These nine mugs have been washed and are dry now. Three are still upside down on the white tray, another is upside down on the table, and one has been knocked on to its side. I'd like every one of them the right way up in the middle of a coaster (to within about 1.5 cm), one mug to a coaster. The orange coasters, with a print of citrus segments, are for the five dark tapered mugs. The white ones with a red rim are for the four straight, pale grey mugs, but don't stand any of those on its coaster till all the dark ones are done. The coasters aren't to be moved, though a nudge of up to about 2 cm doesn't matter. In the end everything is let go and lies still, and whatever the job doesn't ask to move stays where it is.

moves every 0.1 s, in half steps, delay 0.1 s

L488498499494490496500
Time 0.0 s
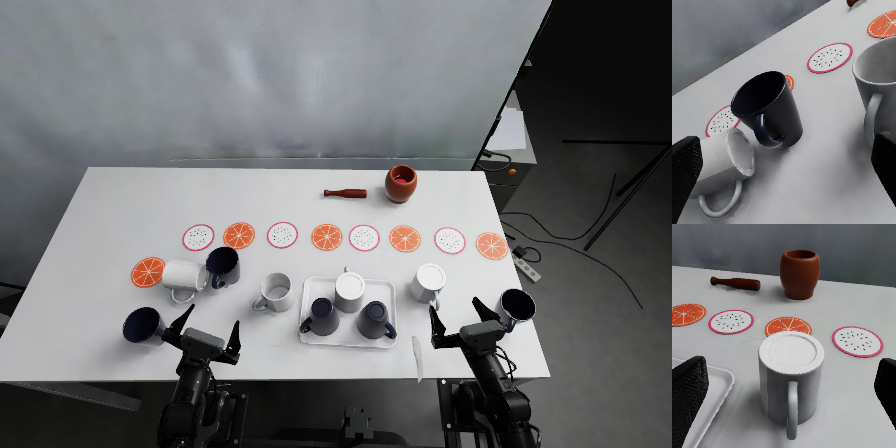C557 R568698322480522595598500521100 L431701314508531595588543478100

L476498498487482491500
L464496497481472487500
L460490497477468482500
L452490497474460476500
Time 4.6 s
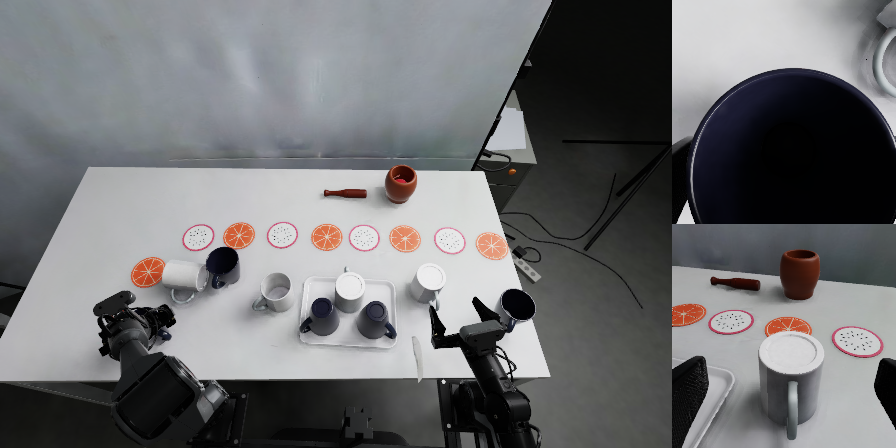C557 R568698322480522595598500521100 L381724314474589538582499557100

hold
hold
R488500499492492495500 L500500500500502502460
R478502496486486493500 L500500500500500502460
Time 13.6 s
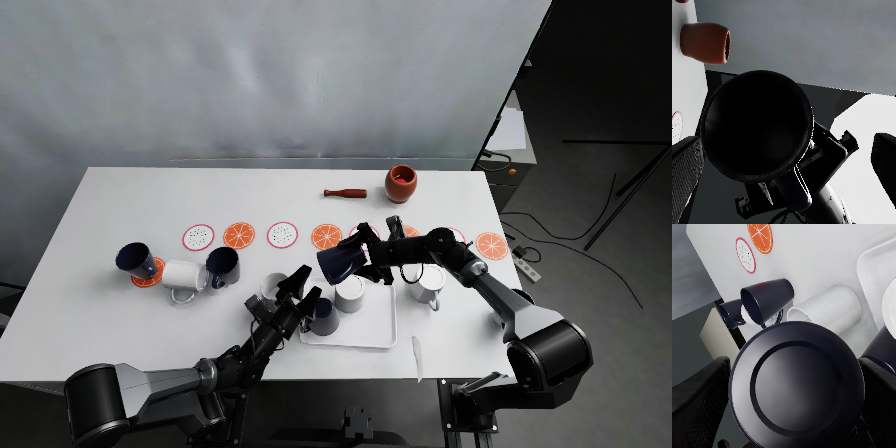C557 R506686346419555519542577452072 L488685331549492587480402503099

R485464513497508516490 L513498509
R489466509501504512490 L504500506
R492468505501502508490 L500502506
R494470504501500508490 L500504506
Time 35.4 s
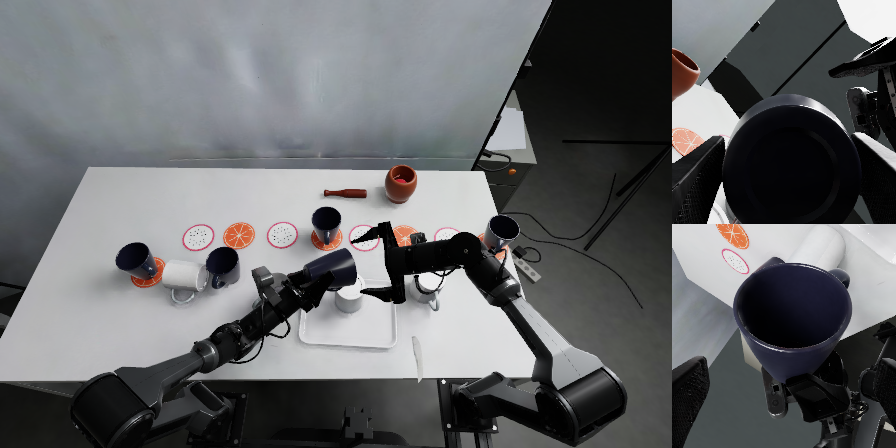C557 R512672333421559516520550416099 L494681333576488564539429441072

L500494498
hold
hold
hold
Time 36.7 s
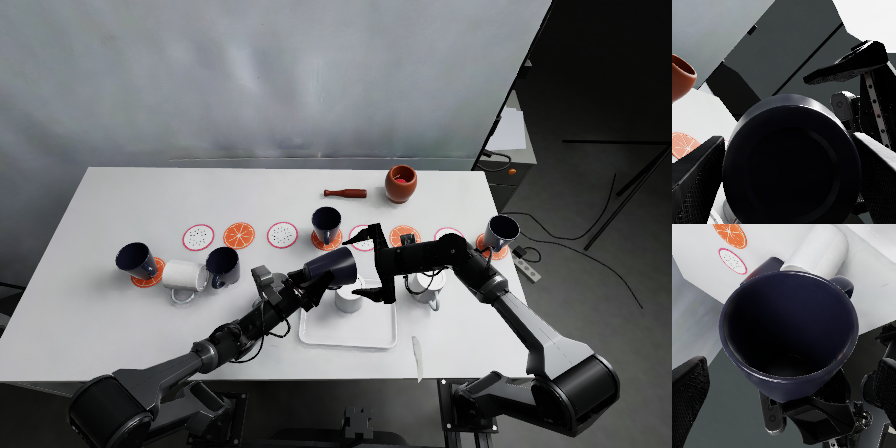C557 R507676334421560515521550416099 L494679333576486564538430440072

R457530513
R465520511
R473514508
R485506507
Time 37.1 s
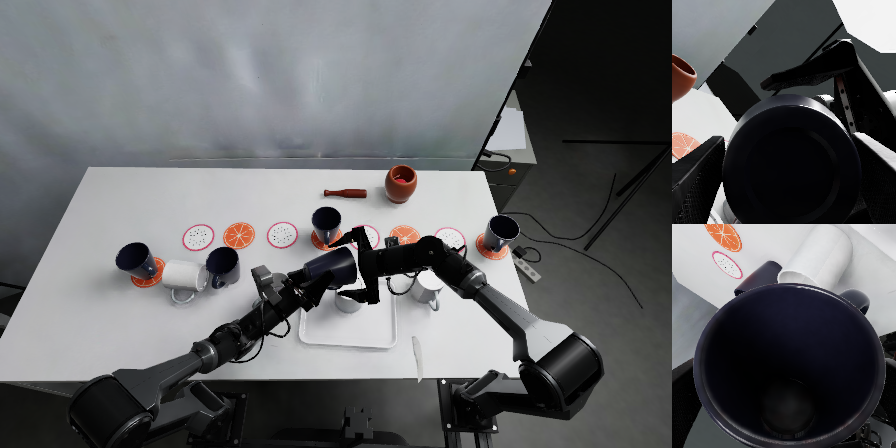C557 R500682335422561515522549416099 L494679333576486564538430440072

R494500504
R498496502
R498496502
R498496502
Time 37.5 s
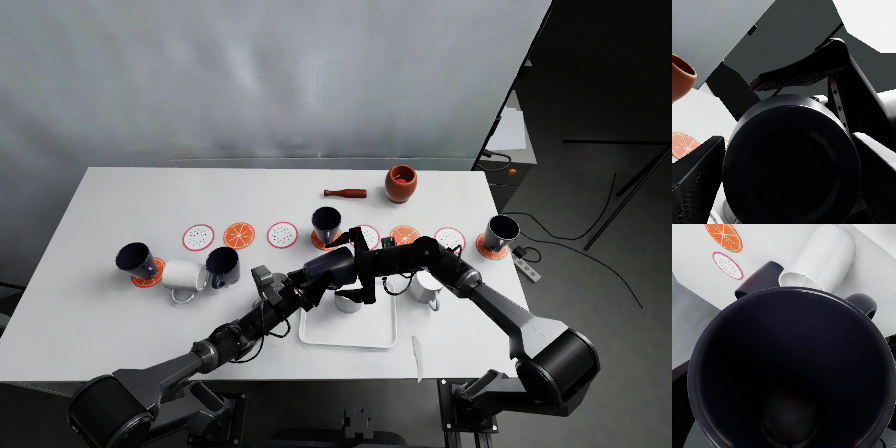C557 R498683336422560516521549416099 L494679333576486564538430440072

R500496502
R500496502
R500496502
R500496502
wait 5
R500500498500500500460
R500500498500500500460
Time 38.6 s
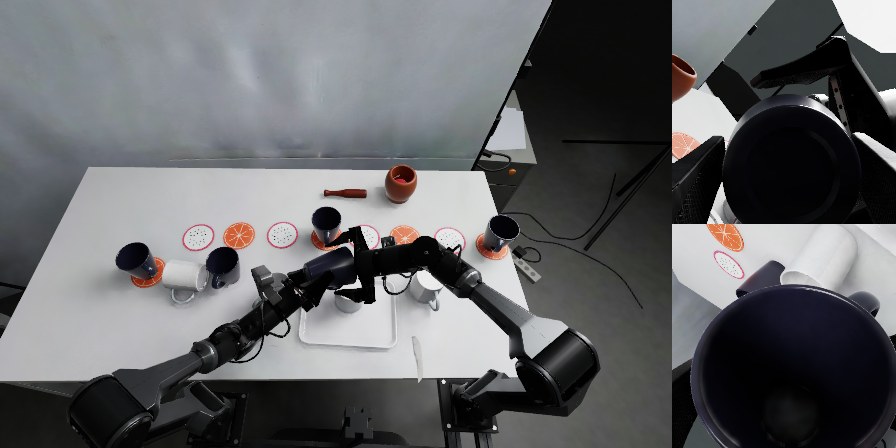C557 R498682336422560516521550416091 L494679333576486564538430440072

R500500498500500500460
R500500500500500500460
R500500500500500500460
R500500500500500500460
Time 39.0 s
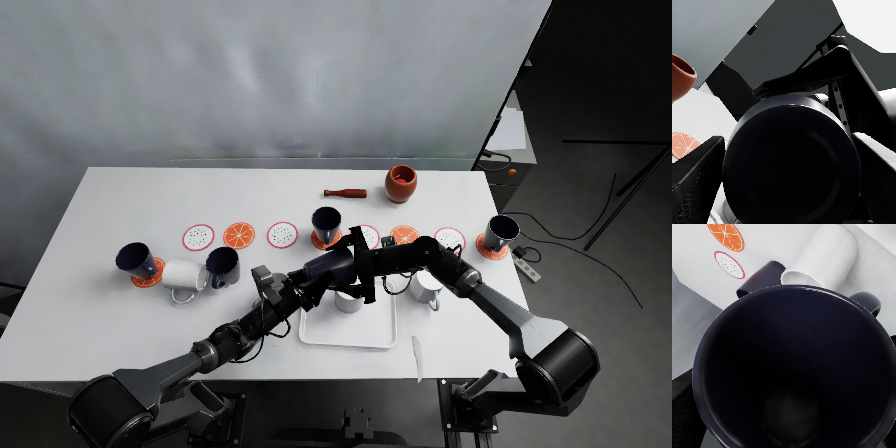C557 R498682336422560516521550416083 L494679333576486564538430440072

hold
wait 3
L500500500500500500529
L500500500500500500529
L498502500500500500523
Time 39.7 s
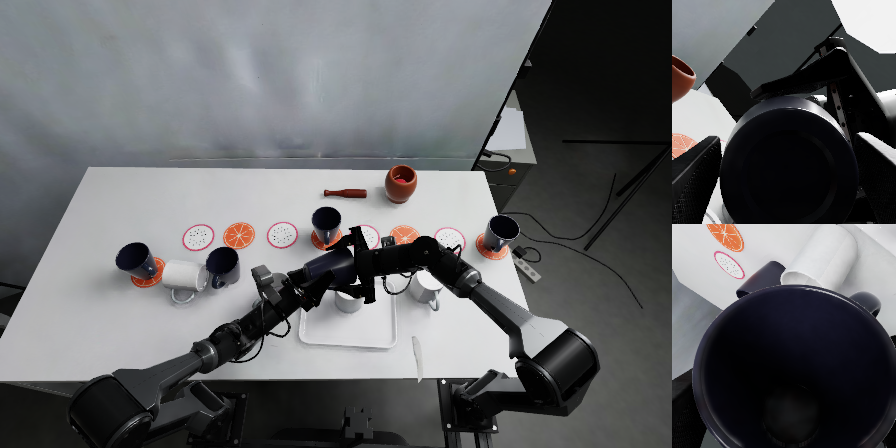C557 R498682336422560516521550416083 L494679333576486564538430440077

L498514498496500504505
R500494498 L498518498496500504500
R500494498 L498518498
R500496500 L498518498
R500496500 L483520487
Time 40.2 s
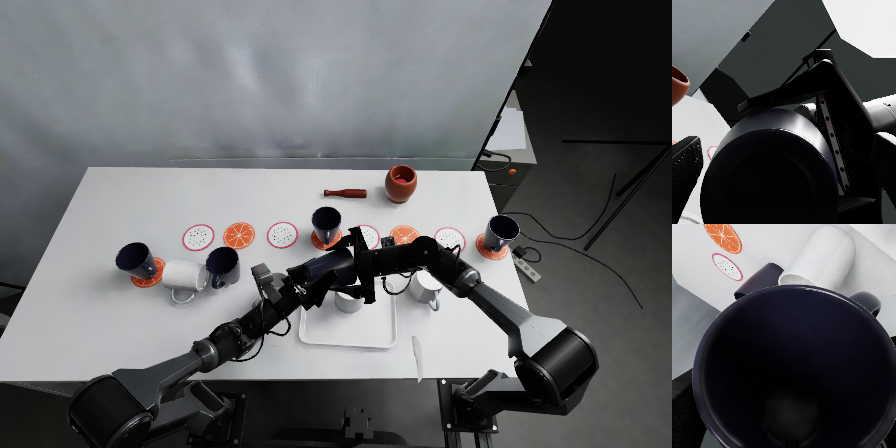C557 R498683336422561515522549416083 L494677334575483564537430438099

R500496498 L468520474
L455516463
L451512454
R525494516506502496490 L449518456500498506500
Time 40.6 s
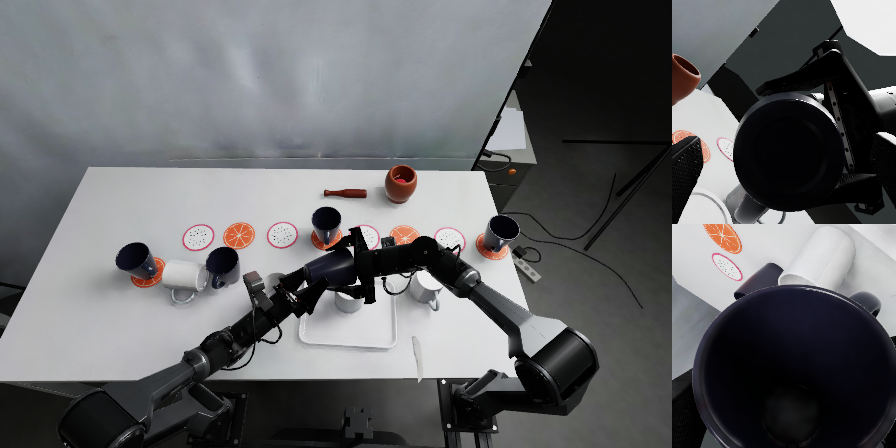C557 R498683336422561515522549416083 L488680330575486565538429440099

R552494532513502491490 L449524458499496512500
R581498548521502485490 L455538481496488528500
R596500559526502480490 L464550501493482540500
R607506570534500470490 L466554522492478550500
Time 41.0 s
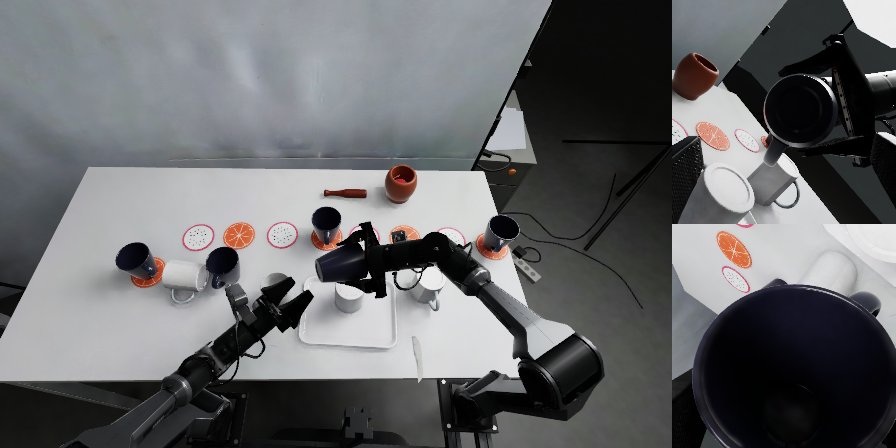C557 R507683341425563521523554419083 L480684325573492568547433442099

R615510575539498465490 L466550532492476554500
R609512578545492459490 L465536540490478553500
R599516577547490455490 L463528541488480553500
R581520572547486455490 L461520537486484553500
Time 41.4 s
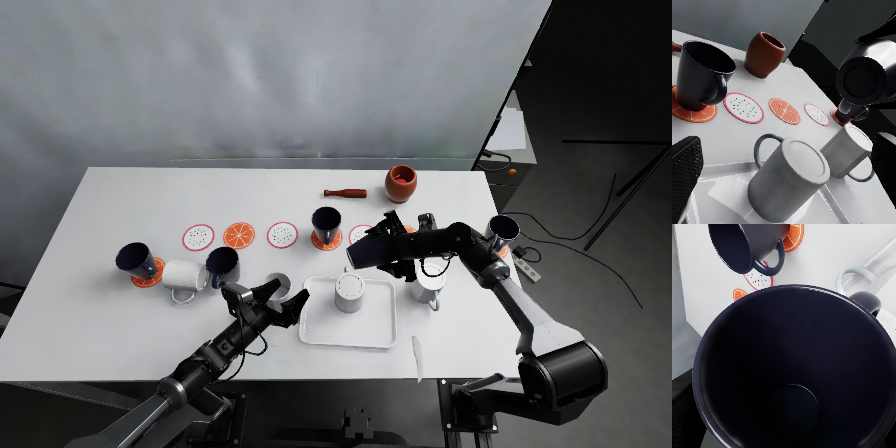C557 R524685352437570533536564432083 L474693329562518576572448454099

R571526575546486453490 L459518535484488553500
R563530577546486453490 L456514531482492551500
R559532576544486453490 L450512530480494549500
R553532576544484451490 L444512530479498545500
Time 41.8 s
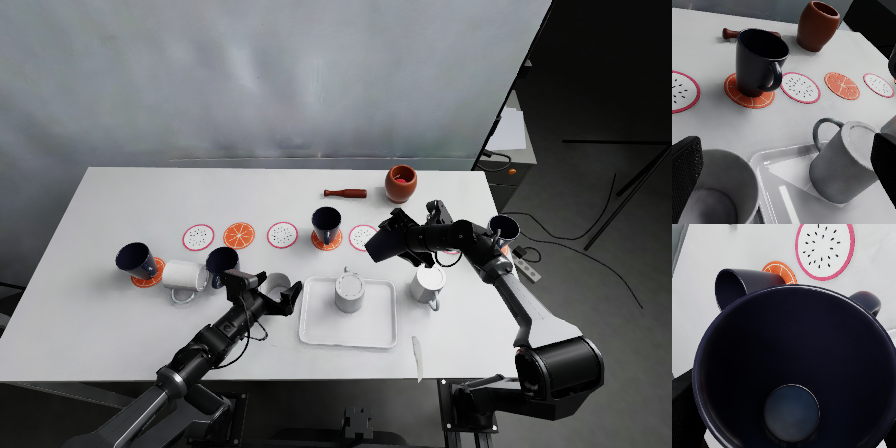C557 R535690362451575545558566453083 L467695335549540578587468462099

R549536574544484451490 L442510528475502542500
R545538569542484451490 L438508526475508538500
R541538567542482451490 L434506525475510536500
R539534567542480449490 L428506525475514534500
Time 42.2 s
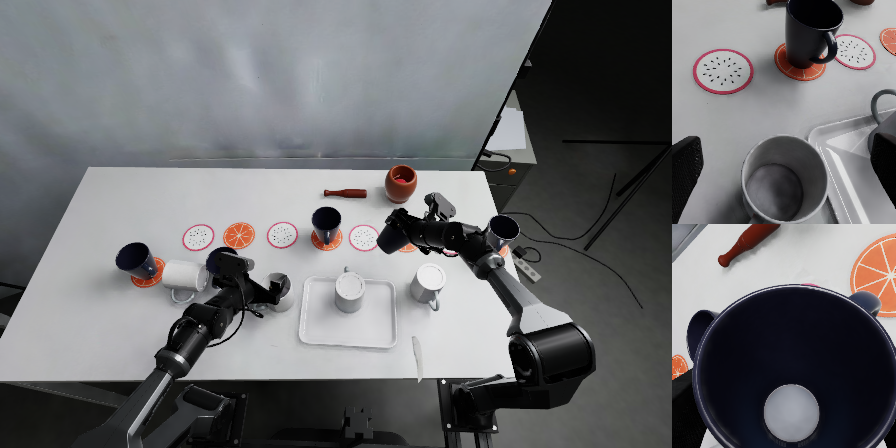C557 R542696372464574557578557474083 L457697339536561571593485465099

R535532567544478449490 L422506524474516530500
R533530567544478449490 L414506524474520528500
R531528564544478449490 L408506523474522526500
R530526562542478451490 L404510519476524522500
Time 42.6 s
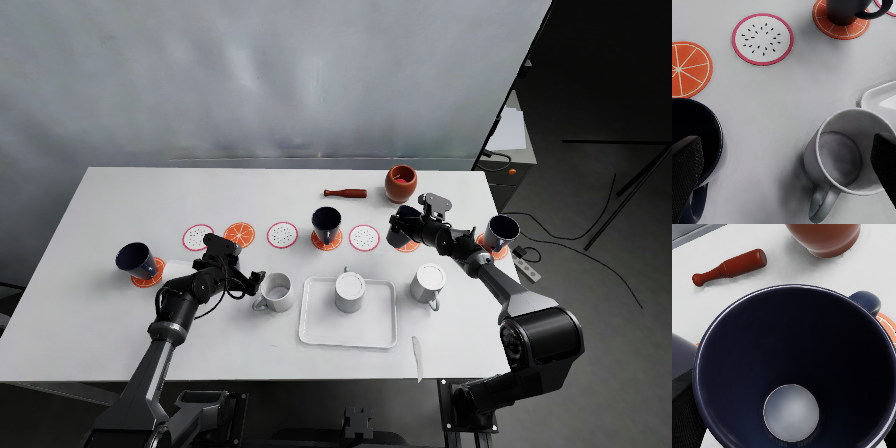C557 R547703381475569568592538494083 L442698344529576558591496460099

R526524560542478451490 L401512517477526518500
R522524554539478457490 L407516515479526515500
R520524550535480460490 L413518514483524513500
R517532539528484470490 L439528518487520507500
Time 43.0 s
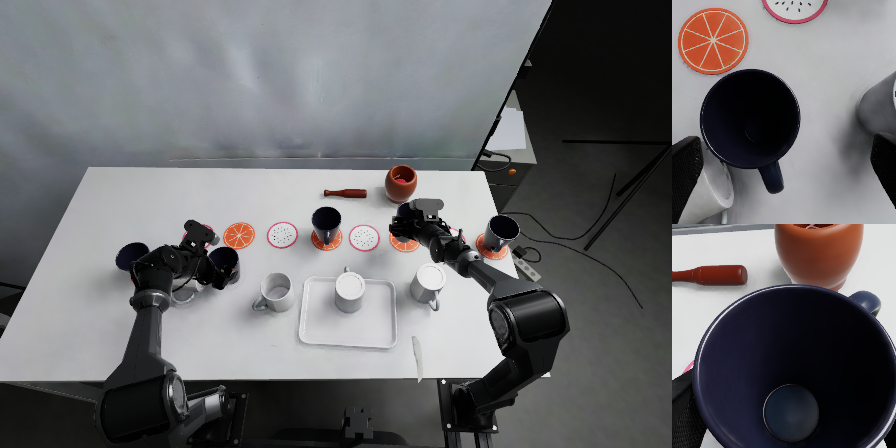C557 R551710388482561577598514512083 L425701347526586544586500448099

R514540531524488478490 L462538519492516503500
R508526523517492487490 L483528515494508500500
R505508516513496493490 L493512510
R503492514510498497490 L497498510
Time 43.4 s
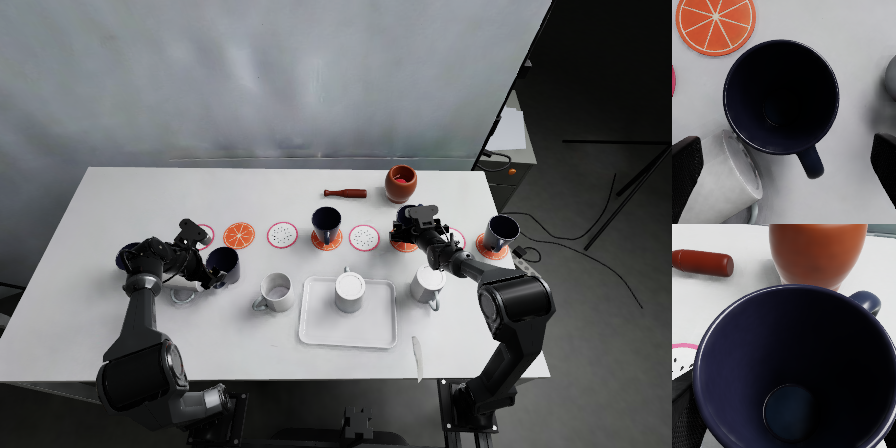C557 R553717391484557580598503518083 L419707349527589536581499441099

R503486512510498497490 L497494508
R503488512510498499490 L497494508
R503488512510498499490 L500496506
R503490508508500499490 L500496506
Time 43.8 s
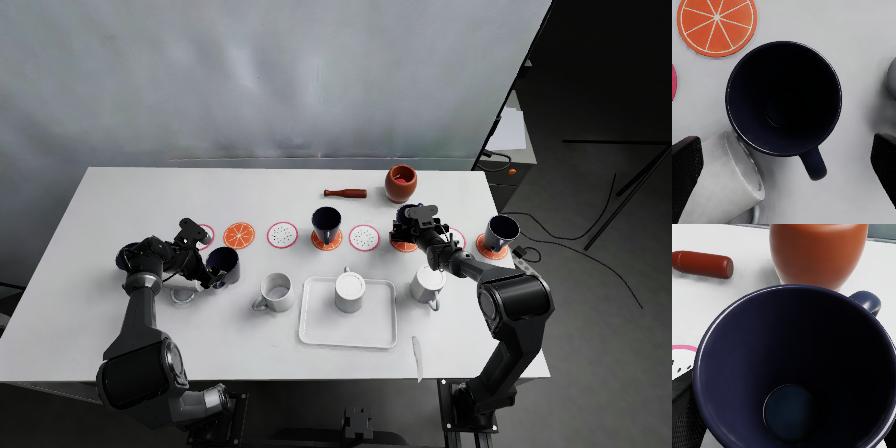C557 R553717392484556582598501519083 L419706349527589537581499441099

R502496504 L500498502
hold
hold
hold
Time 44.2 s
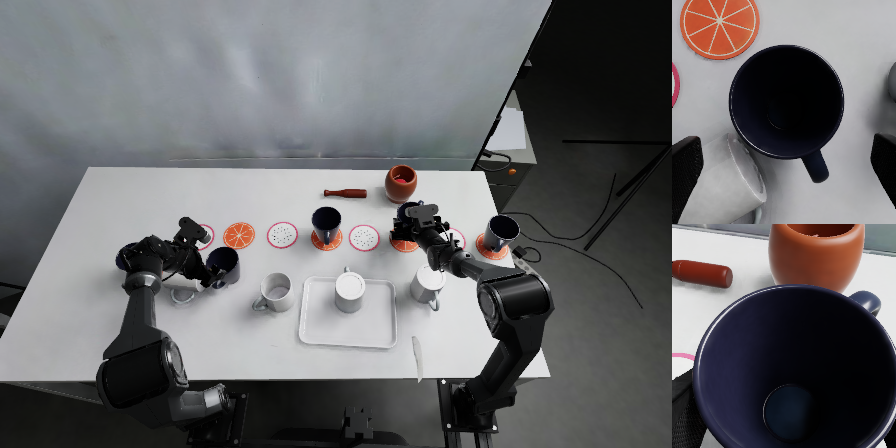C557 R553716393484553583598500519083 L419706350528589537581499442099

hold
hold
hold
R498510500 L505524508
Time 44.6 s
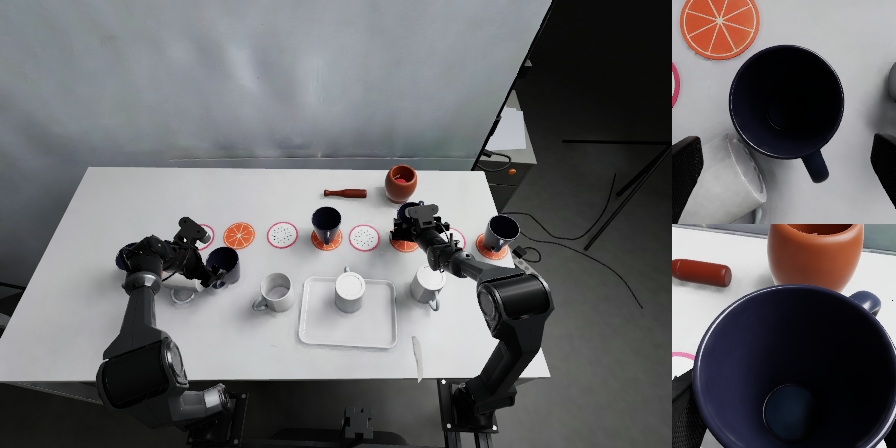C557 R553716393484553583598500519083 L419706350528589537581499442099

R498522500 L513546517
R498530498 L516566523
R498532498 L524578526
R498526500 L524574524
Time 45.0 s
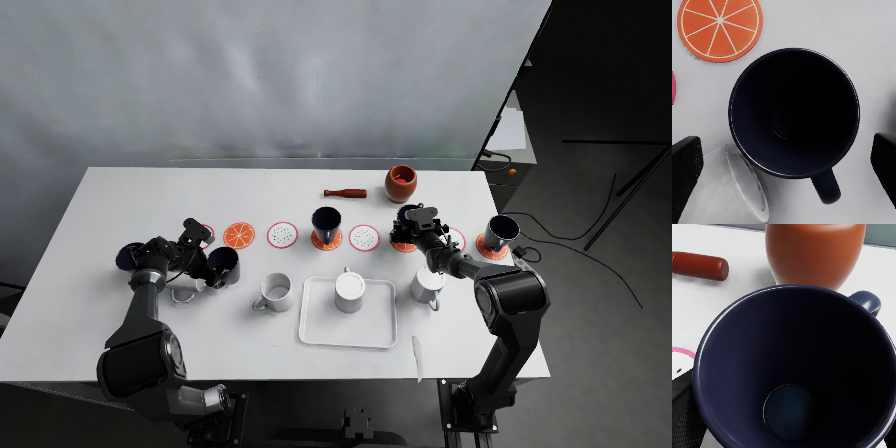C557 R554719393484553583598500519083 L419711352527588538582499443099

R496522500 L522568524
R496514500 L519552517
R496512500 L515542511
R496506500 L512526503
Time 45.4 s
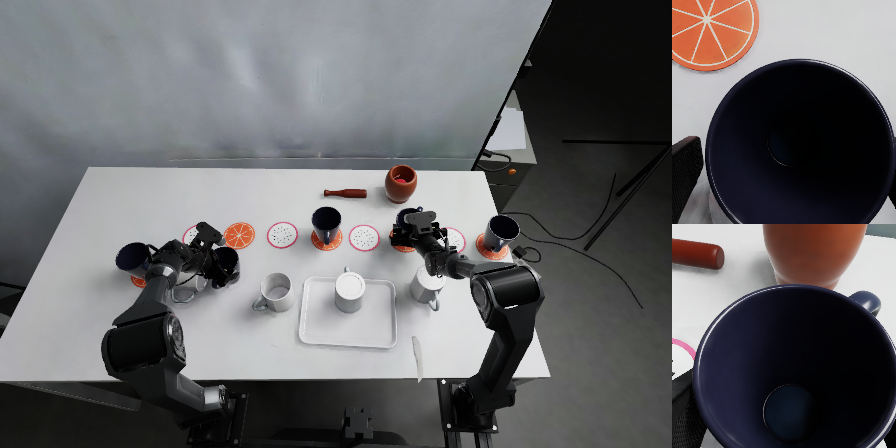C557 R554723393485554583598500518083 L422722357527588538582499443099

R496502500 L510516499
R496500500 L508510495
R494500500 L506510494
R494502500 L507510492
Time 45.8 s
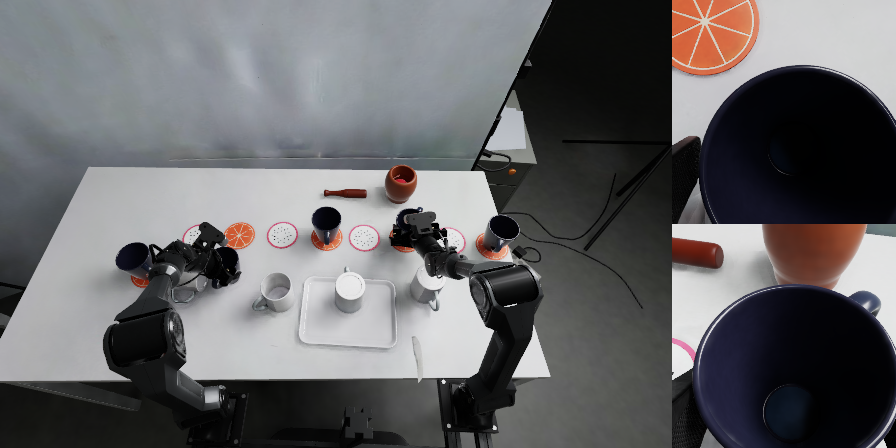C557 R554724393485553583598500518083 L423724358527588538582499443099

R496500500 L507510492
L506506494
L502504498
hold
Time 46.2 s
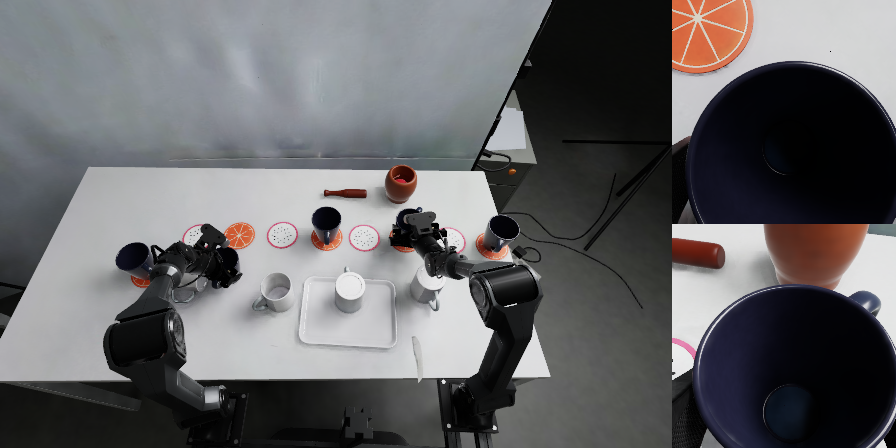C557 R554724393484553583598500518083 L423725357527589537582499442099

hold
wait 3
R500500500498500500517 L500500500500500502460
R500500500498500500517 L500500500500500502460
R500500500498500500514 L500500500500500500460
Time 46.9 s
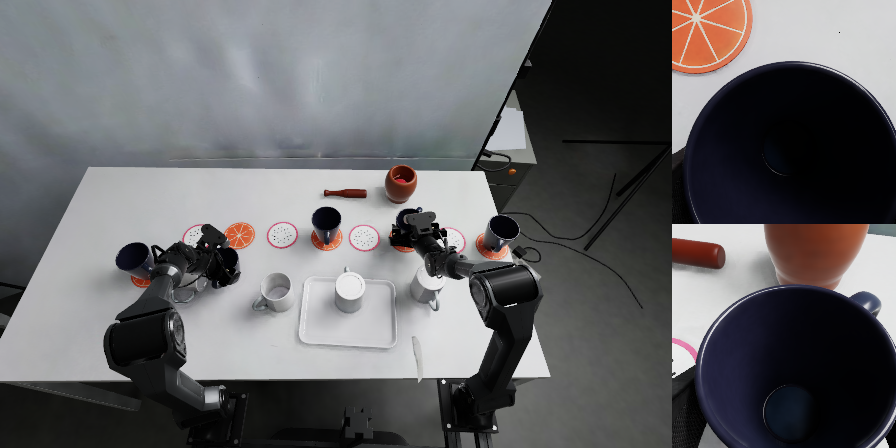C557 R554724393484553583598500518091 L424725358527589537581499442084

R500506496 L500500498500500500460
R500508494 L498500498500500502460
R500508494 L500500498500500500460
R500508496 L500500498
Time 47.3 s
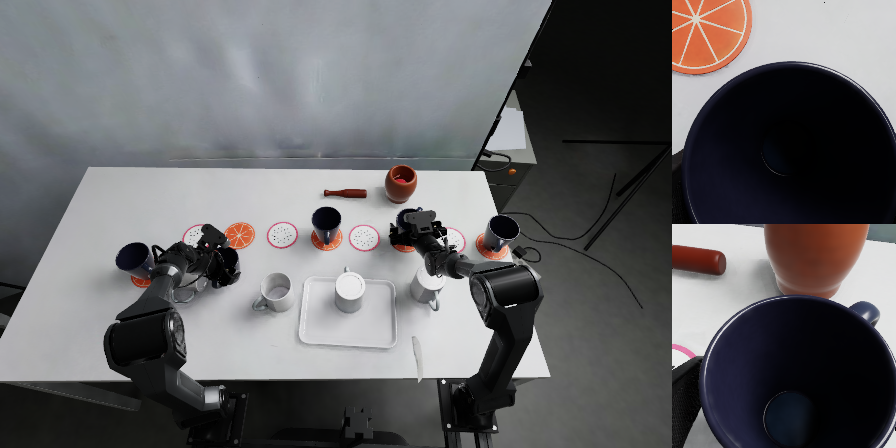C557 R553723394484552584598500518099 L424725358527589537581499442084

R506500478 L500482500
R509490461 L500466500
R512480441 L500448498
R513476431 L502430502
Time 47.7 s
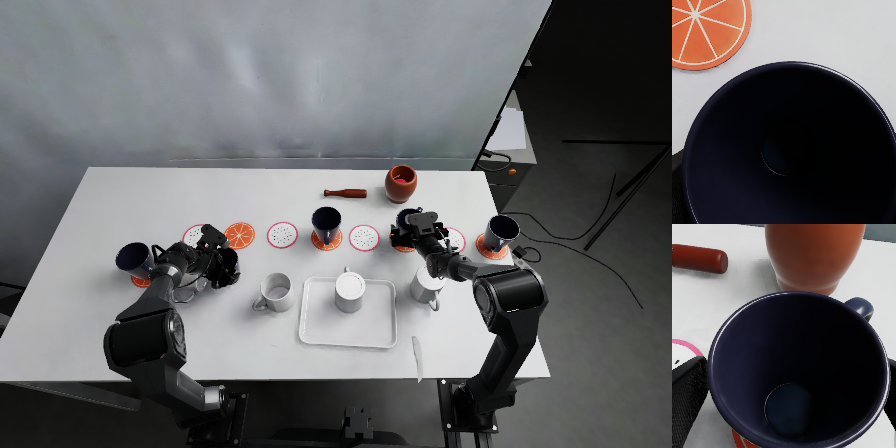C557 R554721392484552584598500519099 L423725357527589537582499442084

R518472419492498499500 L498420528508496501490
R518468411486498499500 L496420552510492501490
R524470393478498496500 L496430576510488501490
R529474382472498494500 L498442588508486501490
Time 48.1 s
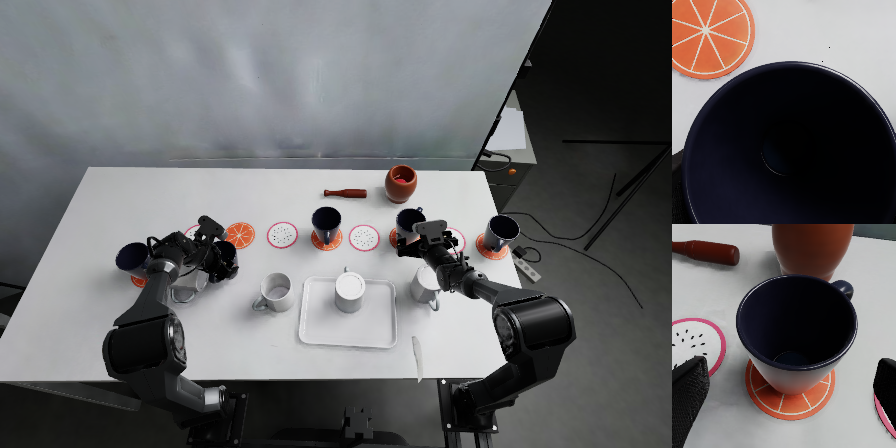C557 R556714380483554583598501520099 L424717358527590535582497443084

R533482374467498492500 L499458600506482500490
R535488372465498491500 L498464606504480498490
R533496376465498491500 L500470606506478498490
R529500380464498493500 L500472604508480501490
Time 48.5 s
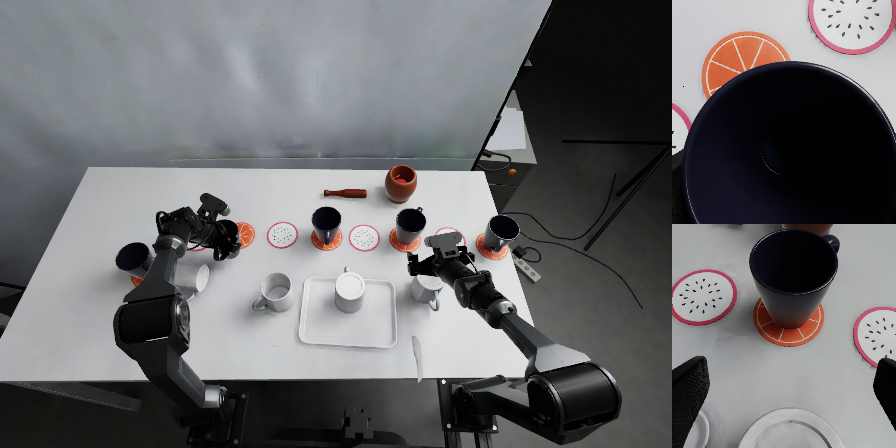C557 R561706358484566573598500521099 L424713374523590538587498451084

R526504390466498494500 L501480594508482501490
R525508398468498494500 L500484586508482501490
R517526429472498494500 L499496564508486501490
R511542455478498494500 L499506548510490501490
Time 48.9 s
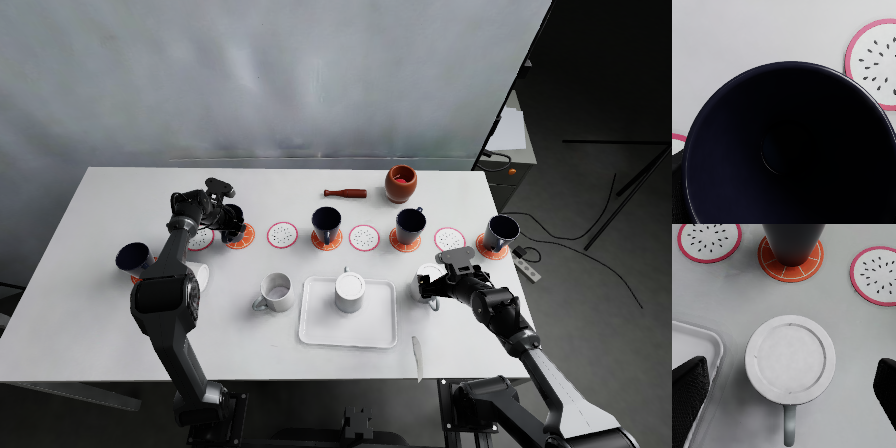C557 R565704342485577562597501522099 L424715388519590539592498460084

R506538476486498497500 L498496532510496501490
R503526486490500497500 L498480528512498501490
R503516492494500498500 L496470522512498501490
R500514494 L496466522512498501490
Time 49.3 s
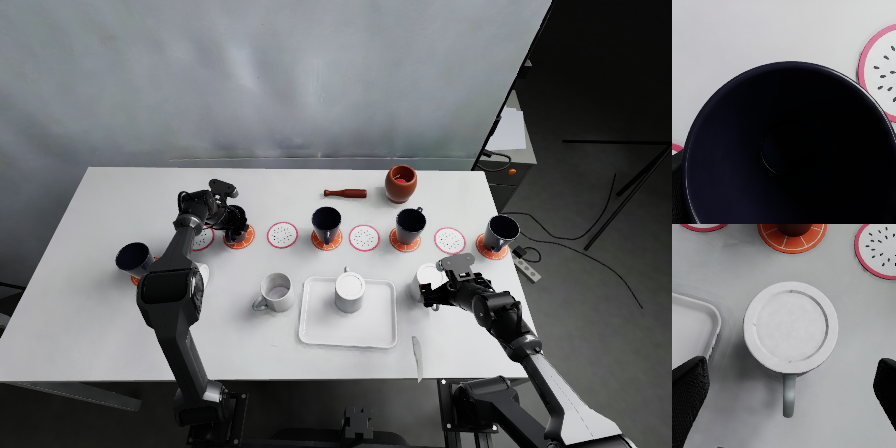C557 R566707338486581558597500523099 L424720390518590539593497463084

R500514494 L498464522512498501490
R500514494 L499464520512498501490
R500512494 L497470518512500501490
R500510496 L499476512508500501490
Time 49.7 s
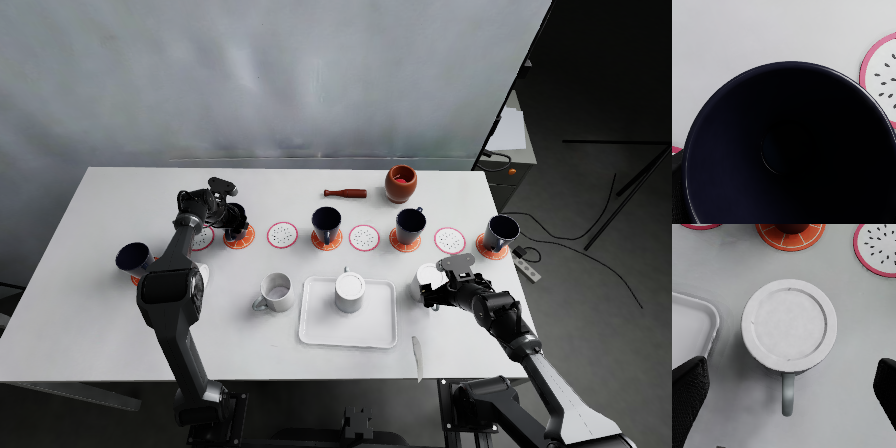C557 R566707338487581557597500522099 L424719391518590541593498463084

R500506498 L499482508
L500488504
L500494500
hold
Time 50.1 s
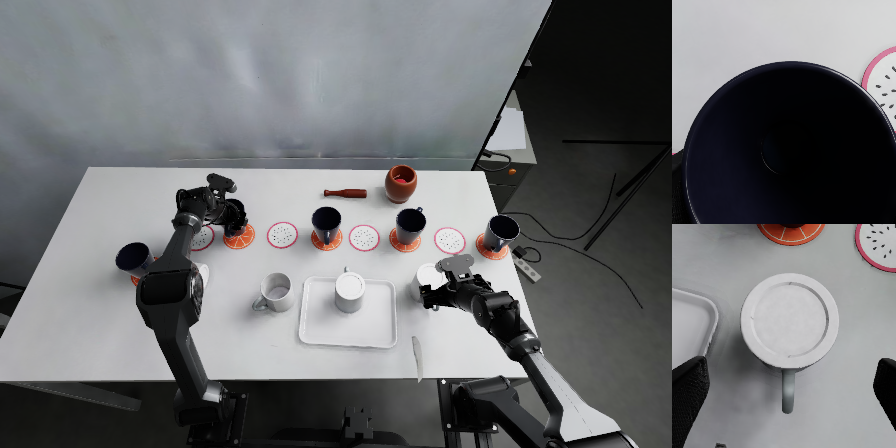C557 R566708338487582556597500522099 L424716393517588543593500463084

hold
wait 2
R497522514 L500512498
R494542528 L500524498
R491556541 L500532498
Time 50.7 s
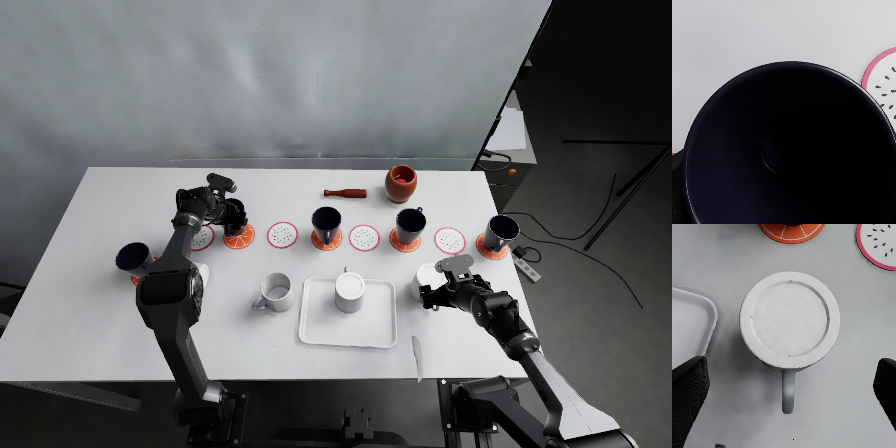C557 R566710338487582555597500522099 L424716393517588544593500463084

R488560549 L500540498
R488552551508500503500 L500542498
R488544549508500503500 L500542498
R491532539508500501500 L500538496
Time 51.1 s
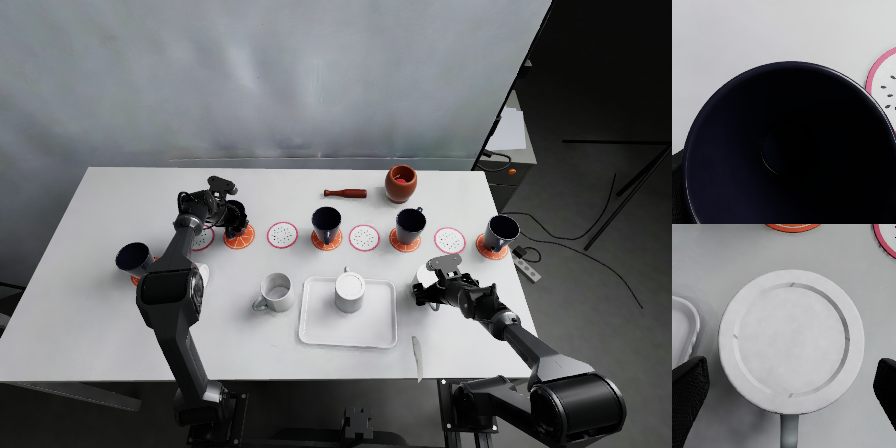C557 R564722344487584553597500523099 L424719393517588545593500463084

R494524532506500500500 L500536496
R496510522 L500528496
R499502514 L500524496
R499494510 L500522496
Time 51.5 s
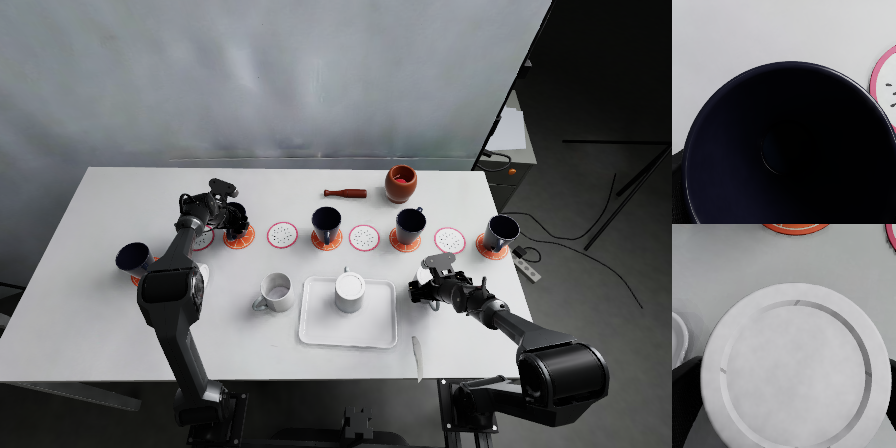C557 R563727348487583554597500523099 L424721393517588545593500463084

R501492510 L500522496
R501492510 L500522496
R501492508 L500518494
R499494508 L500510496
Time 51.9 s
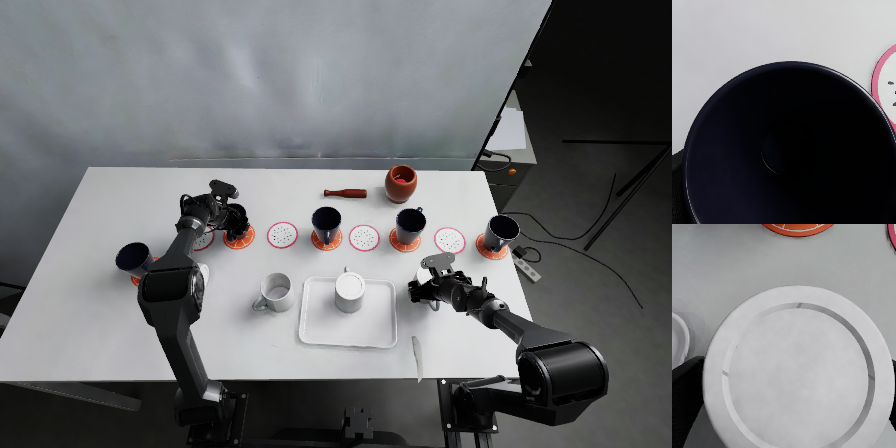C557 R563727348487583554597500524099 L424723393518588544593500463084

R500496506
R500496504
hold
hold
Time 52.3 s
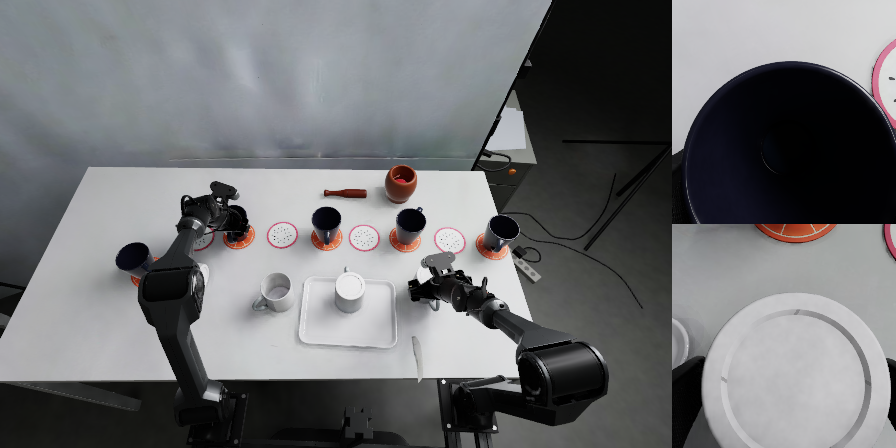C557 R563726349487582555597500523099 L424724393518588543593499463084

hold
R500498502500500500460 L498500500500500500518
R500498502500500500460 L498500500500500500518
R500498502500500500460 L500500500500500500514
R500498500500500500460
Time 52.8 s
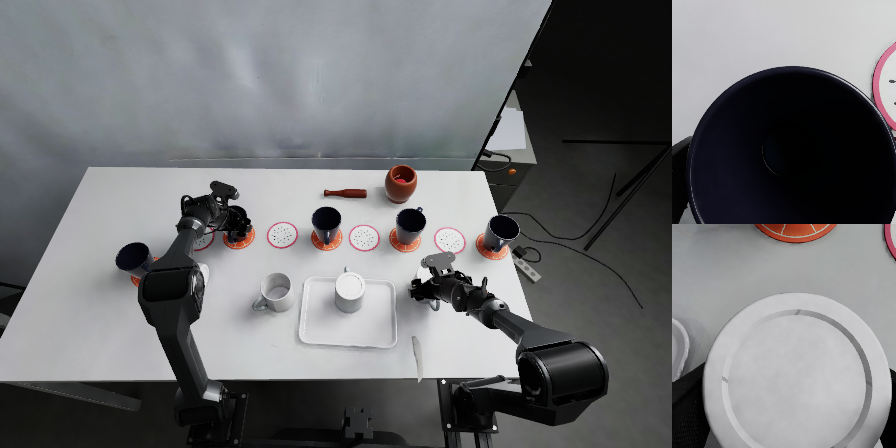C557 R563726349487582555597500523079 L424724393518588544593500463099

R500498500500500500460
R500498500500500500460
hold
R500492502 L495484486
